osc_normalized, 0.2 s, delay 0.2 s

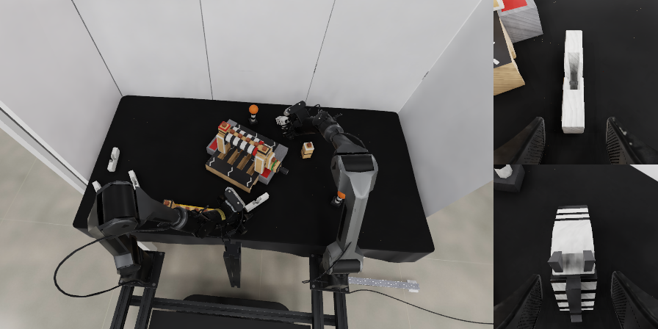R 522 -189 41, 49 40 -78, 62 -78 -2, 55. L 176 -24 27, 45 -60 -66, -80 -60 0, 47. Camera -158 -24 922, 50 0 -87, 3 -100 2

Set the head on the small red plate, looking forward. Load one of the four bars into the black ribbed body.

[-0.001, -0.001, 0.000, 0.000, 0.000, 0.000, -0.12, 0.000, -0.001, 0.003, 0.000, 0.000, 0.000, 0.08]
